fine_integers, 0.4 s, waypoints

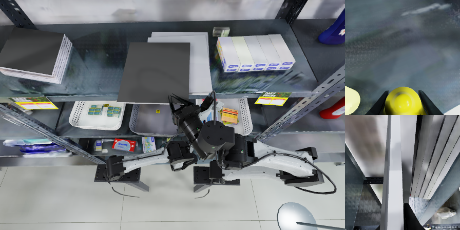R 153 -30 808, 85 53 2, 2 1 -100, 7. L 229 -132 40, 74 -30 -60, -38 -93 -1, 27. Camera -125 -44 1241, 46 3 -89, 3 -100 -2
15293,-3023,80764,-14061,7749,-7950,656,22873,-13166,4003,26204,-5173,13169,2662

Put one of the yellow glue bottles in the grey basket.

15395,-2700,80742,-14048,7727,-7955,0,22875,-13169,4006,26201,-5166,13183,0
